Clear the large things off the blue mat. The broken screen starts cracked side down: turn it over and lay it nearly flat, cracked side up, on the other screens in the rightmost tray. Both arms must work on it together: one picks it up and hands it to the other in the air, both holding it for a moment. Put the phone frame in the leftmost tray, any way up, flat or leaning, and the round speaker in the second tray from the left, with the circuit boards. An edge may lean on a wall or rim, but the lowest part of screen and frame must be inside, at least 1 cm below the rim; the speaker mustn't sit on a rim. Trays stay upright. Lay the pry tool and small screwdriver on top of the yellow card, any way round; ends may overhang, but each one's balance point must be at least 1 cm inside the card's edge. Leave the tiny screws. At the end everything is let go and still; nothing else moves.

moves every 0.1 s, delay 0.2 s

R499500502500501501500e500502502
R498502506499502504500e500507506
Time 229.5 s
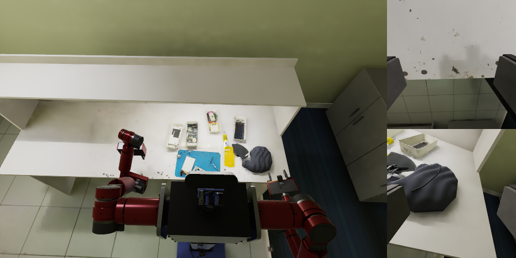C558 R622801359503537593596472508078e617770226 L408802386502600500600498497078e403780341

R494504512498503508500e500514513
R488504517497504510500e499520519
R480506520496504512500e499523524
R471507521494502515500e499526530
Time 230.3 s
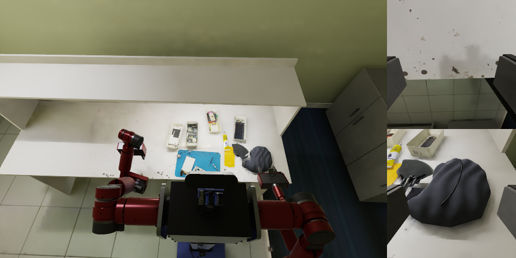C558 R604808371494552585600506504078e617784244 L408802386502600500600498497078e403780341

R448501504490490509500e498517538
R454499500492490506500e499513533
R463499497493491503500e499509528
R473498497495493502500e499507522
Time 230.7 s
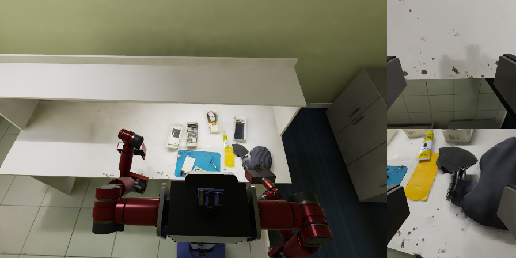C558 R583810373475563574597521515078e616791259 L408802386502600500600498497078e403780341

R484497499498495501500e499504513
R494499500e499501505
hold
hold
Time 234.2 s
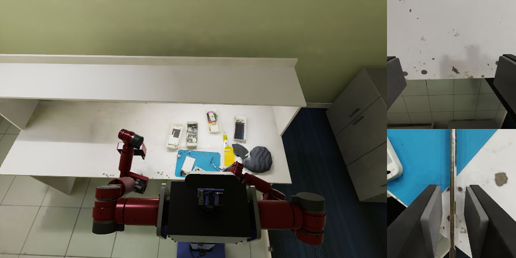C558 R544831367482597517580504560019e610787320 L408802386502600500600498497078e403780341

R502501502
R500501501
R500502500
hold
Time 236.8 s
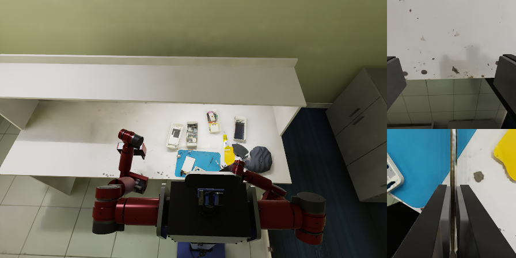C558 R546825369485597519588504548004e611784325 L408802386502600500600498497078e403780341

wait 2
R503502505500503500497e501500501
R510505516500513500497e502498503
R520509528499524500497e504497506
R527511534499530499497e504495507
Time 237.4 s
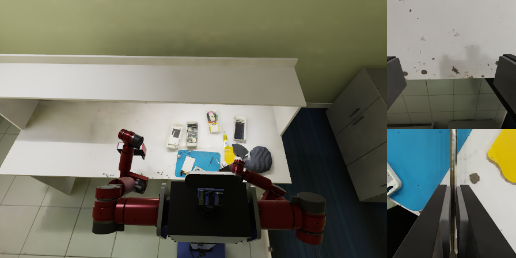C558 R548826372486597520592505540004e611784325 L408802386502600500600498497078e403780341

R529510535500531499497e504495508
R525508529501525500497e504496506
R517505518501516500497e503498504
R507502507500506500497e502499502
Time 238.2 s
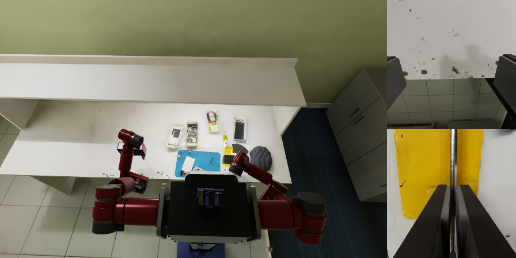C558 R562831387498597524600504491004e613782329 L408802386502600500600498497078e403780341

R500500500501500500515
R500500500500500500515
R500500499500500500506
hold
hold
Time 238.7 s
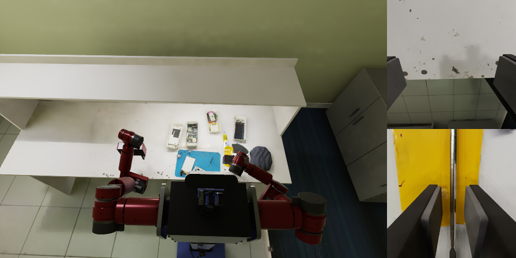C558 R562831388498597525600505491019e613782328 L408802386502600500600498497078e403780341

hold
R500493500
R500485500
R486476504500504500500
R473470507499509499500
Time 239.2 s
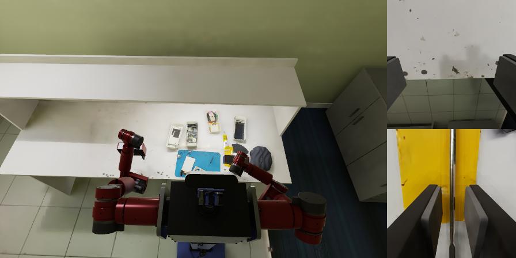C558 R562828387498597524600504491019e610780330 L408802386502600500600498497078e403780341

R468468509499509500500
R467467509500509500500
R481480505500505500500
R493493502
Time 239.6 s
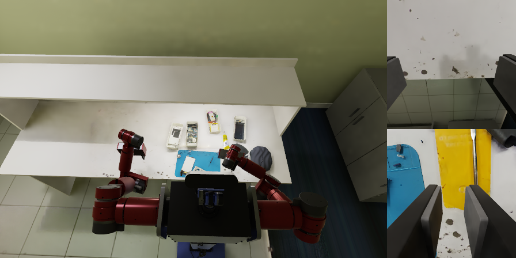C558 R551816391503597522597503476019e601775336 L408802386502600500600498497078e403780341

hold
hold
hold
R497502499e498499500
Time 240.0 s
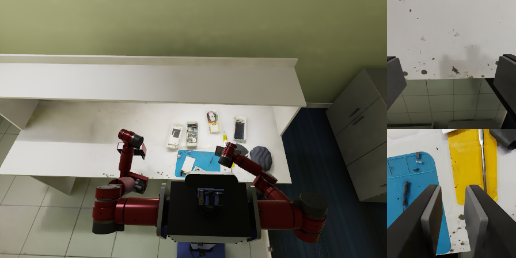C558 R549814391503597522597503476019e596771338 L408802386502600500600498497078e403780341

R489507499499500499500e493496501
R480513498497501499500e485490503
R474516497497502499500e480487504
R473518498497503498500e476483504
R475519501497505498500e473481503
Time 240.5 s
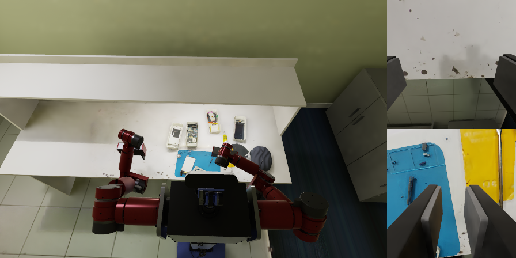C558 R542820390504598519597501474019e591768339 L408802386502600500600498497078e403780341

R478516504499507498500e472480501
R482513507501509498500e473480499
R488508511502510499500e476481498
R492503513503509499500e479484497
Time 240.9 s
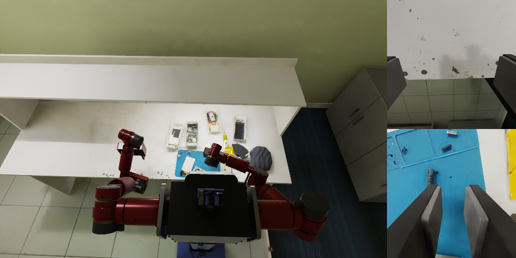C558 R532828392507599515593498464019e581761340 L408802386502600500600498497078e403780341

R495500511503507500500e484488497
R497499507502504500500e492494498
R499500503e497497499
hold
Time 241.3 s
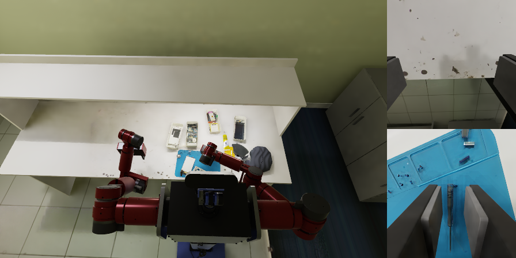C558 R530829396509598518589500455019e574755339 L408802386502600500600498497078e403780341

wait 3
R500501500
R499501499
R499502499
R500503499
R500502499
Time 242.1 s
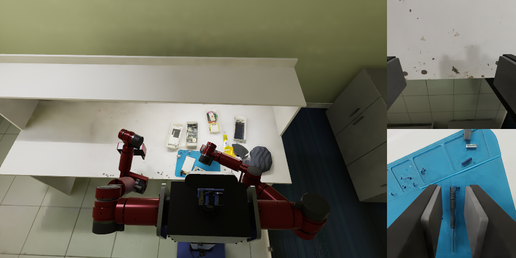C558 R529829397510598518589500454019e573754339 L408802386502600500600498497078e403780341

R500502499
R500503500
R500503500
R500502499
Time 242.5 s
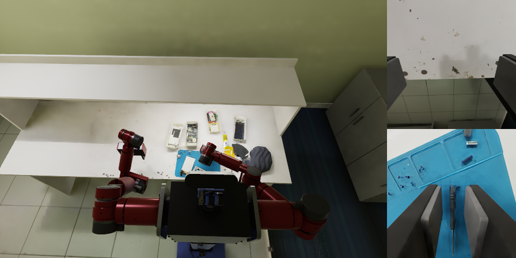C558 R529830397510598518589500454019e572755338 L408802386502600500600498497078e403780341

R500503499
R500503500
R500503500
R500503500
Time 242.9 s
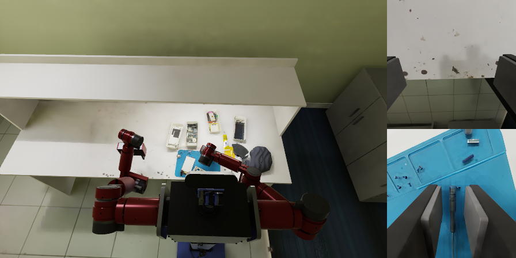C558 R529831396510598518589500454019e572755338 L408802386502600500600498497078e403780341

R500503499
R500502499e503500502
hold
R502500502
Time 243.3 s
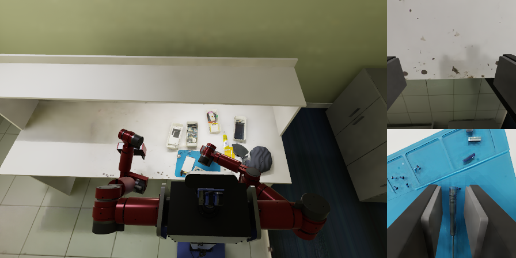C558 R529832396509598518589500455019e571755338 L408802386502600500600498497078e403780341

hold
hold
hold
hold
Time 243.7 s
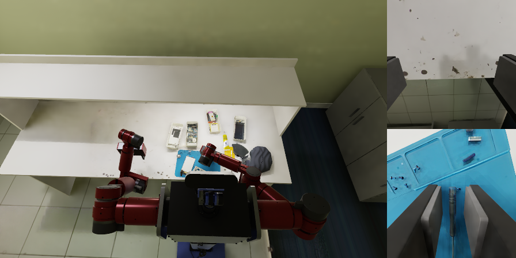C558 R529832396510598518589499455019e572754338 L408802386502600500600498497078e403780341

R500500500500501500482
R500500500500501500482
hold
hold
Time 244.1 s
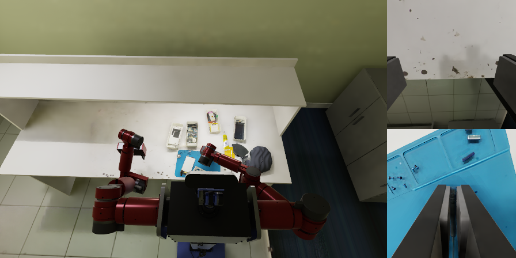C558 R529832396510598518589499454005e572754338 L408802386502600500600498497078e403780341

hold
R500492500
R500485500
R514476504501493500497
R527469506501486500497
R520483506500492501497
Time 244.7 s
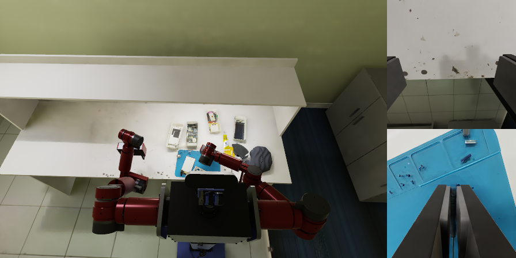C558 R531825396509598519591499459005e577754341 L408802386502600500600498497078e403780341

R506496504
hold
hold
hold
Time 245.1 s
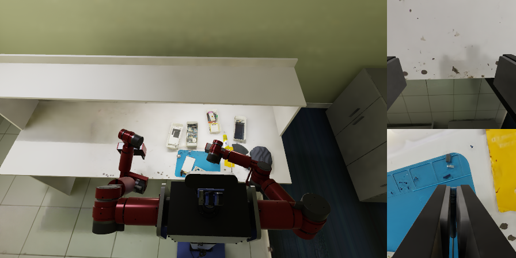C558 R536821397508598519594500465005e587757345 L408802386502600500600498497078e403780341

hold
R501501500500498500496e502503499
R505505501500494501496e506511496
R510509502499491502496e511520493
R517513503499489502496e514525489
R525516504499488501496e516529485
R531518503499490500496e516529483
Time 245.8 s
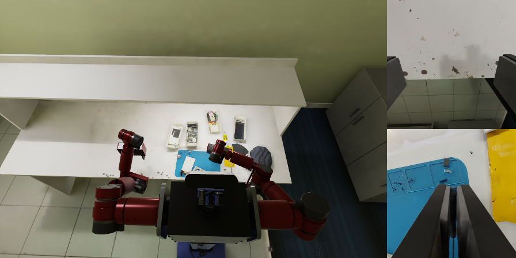C558 R542824399503598521598502480005e591765342 L408802386502600500600498497078e403780341

R534518503500492499496e515527482
R531516501500494499496e513521484
R521511499e508513489
R510505499e503505495
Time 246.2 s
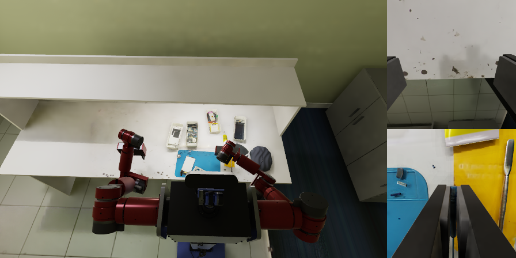C558 R554830400501598521600500491005e596773337 L408802386502600500600498497078e403780341

R502501499
hold
hold
hold
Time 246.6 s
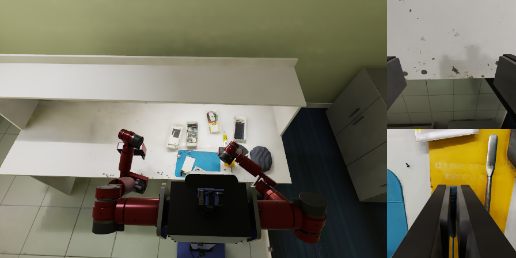C558 R556831400501598521600501491005e597775334 L408802386502600500600498497078e403780341

R501500500500499499514
R501500500500499499512
hold
hold
hold
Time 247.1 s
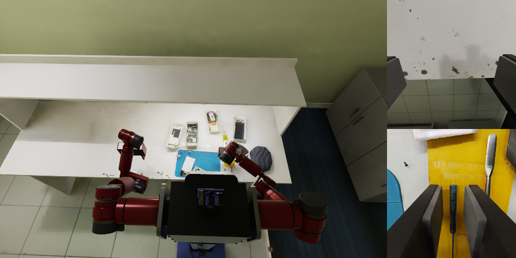C558 R556831400502598521600500492017e597775335 L408802386502600500600498497078e403780341

hold
R500493500
R500485500
R509480501
R519477501
R523477501
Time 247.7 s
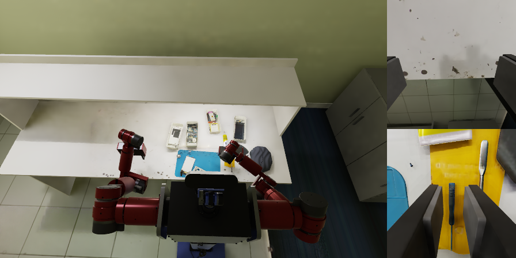C558 R558826400502598520600500492017e599775336 L408802386502600500600498497078e403780341

R523478502
R514487502
R503497501
hold
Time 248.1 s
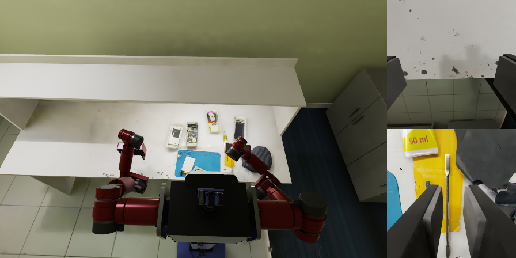C558 R566818400502598521600500492017e603775337 L408802386502600500600498497078e403780341

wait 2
L504501502500502500500e501500500
L515505506500509499500e505500501
L531510510500518497500e510500502
L547515512500525495500e514500502
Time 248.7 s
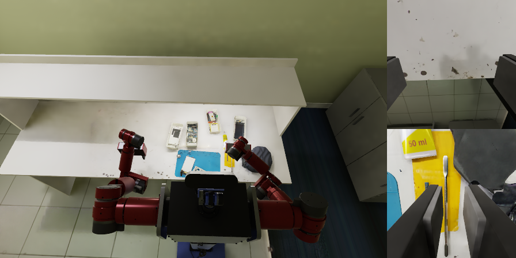C558 R566818400502598521600500492017e604775337 L410803387502600500600498490078e405780341

L561518512501532494500e518500503
L573521508501537493500e522500503
L583522502501540492500e525499503
L590522495502542491500e527498503
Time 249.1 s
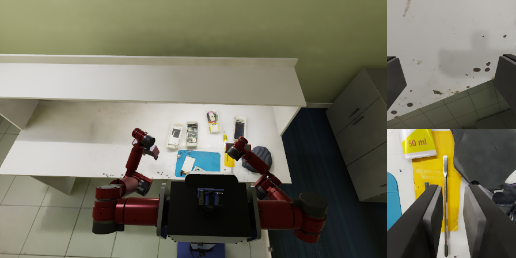C558 R566818400502598521600500492017e604775337 L436810392511599498583490446078e412780342

L594521487503544490500e528497502
L592520479504543490500e528496501
L589518472505542490500e529495500
L581515466505539490500e528494500
